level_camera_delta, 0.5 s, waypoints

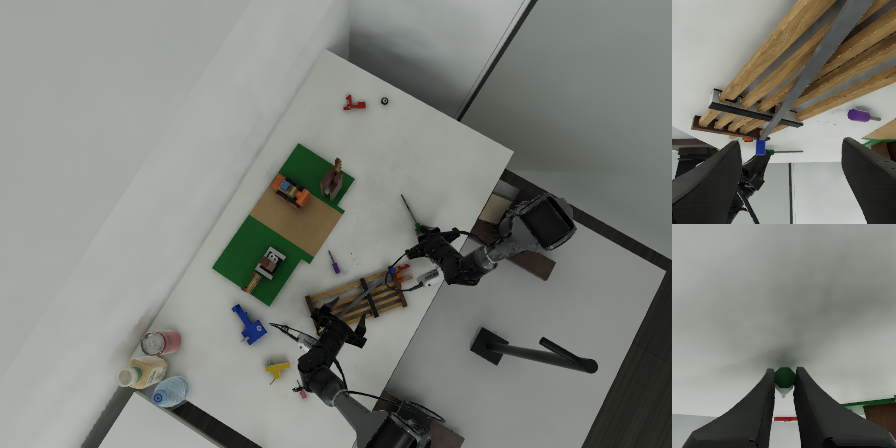R 227 1416 219, -30 78 55, -91 -5 -42, 12. L 34 1371 14, 38 71 60, -84 0 54, 69. Camera 1440, 0 99 17, 100 0 0

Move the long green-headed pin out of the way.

R503505513508500499488 L500500500500500500501
